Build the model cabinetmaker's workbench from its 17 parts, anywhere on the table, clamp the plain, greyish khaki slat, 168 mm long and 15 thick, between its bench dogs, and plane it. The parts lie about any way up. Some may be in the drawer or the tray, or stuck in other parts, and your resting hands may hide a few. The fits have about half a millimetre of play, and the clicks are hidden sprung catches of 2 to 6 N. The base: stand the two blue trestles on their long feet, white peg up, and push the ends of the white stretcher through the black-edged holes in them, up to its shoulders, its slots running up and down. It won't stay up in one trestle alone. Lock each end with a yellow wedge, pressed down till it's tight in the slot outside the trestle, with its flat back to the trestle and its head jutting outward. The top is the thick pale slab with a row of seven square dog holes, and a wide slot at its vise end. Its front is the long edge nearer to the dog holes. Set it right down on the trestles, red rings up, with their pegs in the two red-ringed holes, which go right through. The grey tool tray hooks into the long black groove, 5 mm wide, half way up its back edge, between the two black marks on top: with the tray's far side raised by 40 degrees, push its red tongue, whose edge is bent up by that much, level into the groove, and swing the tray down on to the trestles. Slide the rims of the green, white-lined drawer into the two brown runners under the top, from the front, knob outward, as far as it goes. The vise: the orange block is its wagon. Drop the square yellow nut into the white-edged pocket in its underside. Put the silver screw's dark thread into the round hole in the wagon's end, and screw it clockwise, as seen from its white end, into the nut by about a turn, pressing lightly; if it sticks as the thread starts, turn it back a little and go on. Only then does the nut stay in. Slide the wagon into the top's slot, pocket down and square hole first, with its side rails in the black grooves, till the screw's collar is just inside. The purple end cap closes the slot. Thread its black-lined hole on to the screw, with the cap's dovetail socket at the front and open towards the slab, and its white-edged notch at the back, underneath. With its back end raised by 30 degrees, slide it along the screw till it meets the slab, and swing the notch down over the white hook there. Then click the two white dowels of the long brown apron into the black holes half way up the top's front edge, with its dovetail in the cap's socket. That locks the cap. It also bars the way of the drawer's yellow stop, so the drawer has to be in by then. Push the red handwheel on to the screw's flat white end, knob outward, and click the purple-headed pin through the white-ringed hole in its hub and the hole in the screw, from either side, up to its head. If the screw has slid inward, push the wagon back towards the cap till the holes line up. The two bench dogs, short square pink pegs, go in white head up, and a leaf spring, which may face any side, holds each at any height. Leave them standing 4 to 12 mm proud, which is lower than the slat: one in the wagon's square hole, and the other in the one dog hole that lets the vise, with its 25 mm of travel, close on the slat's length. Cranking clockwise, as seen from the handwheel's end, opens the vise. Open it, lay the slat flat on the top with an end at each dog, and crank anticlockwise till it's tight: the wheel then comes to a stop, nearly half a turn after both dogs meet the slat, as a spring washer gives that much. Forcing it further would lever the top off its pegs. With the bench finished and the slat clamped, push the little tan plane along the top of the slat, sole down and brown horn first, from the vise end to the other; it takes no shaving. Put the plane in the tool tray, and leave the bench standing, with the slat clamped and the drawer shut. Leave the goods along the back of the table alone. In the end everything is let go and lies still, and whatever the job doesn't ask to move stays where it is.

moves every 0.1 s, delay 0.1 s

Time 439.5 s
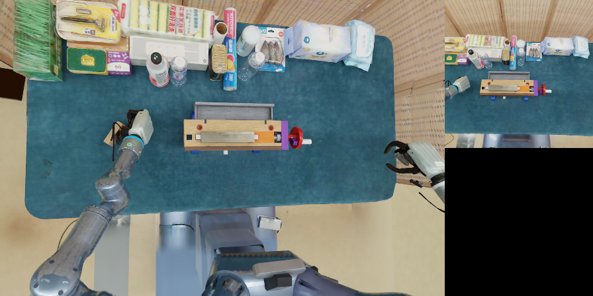C580 R666680251442581493489501599029e674590164 L461726277431572507563554556012e452625201

L487500503497514522493e506504507
L488499502496514522493e506504507
L489497501496515522493e506504507
L491496502495516522493e506503507
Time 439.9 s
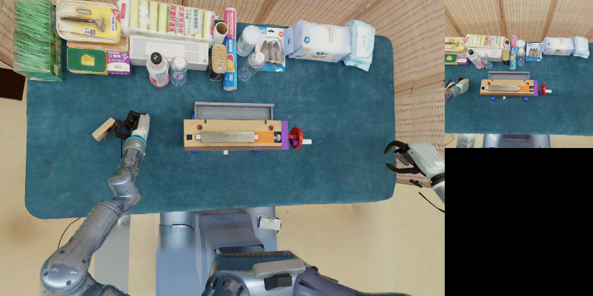C580 R666680251442581493489501599029e674590164 L456725278415547522552575540012e454627203

L492496502494517522493e507504507
L493495501493516522493e507504507
L495495501492517522493e508504507
L499495501491518522493e508504507
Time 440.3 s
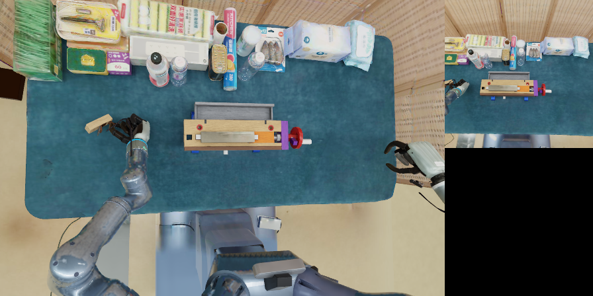C580 R666680251442581493489501599029e674590164 L453723279412521542532592521012e457628206

L500495500491518521493e508504507
L501496500490518521493e508504507
L502496500489518521493e509504507
L504497499488518520493e509504507
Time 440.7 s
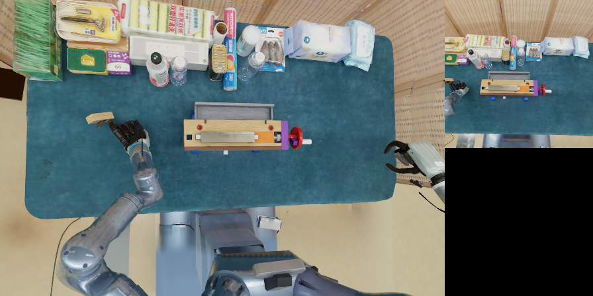C580 R666680251442581493489501599029e674590164 L453720280426501567500600499012e460630209

L505497497487518520493e508504506
L507498496487518520493e509504506
L508499496486518519493e509504506
L508500496485519518493e508503506
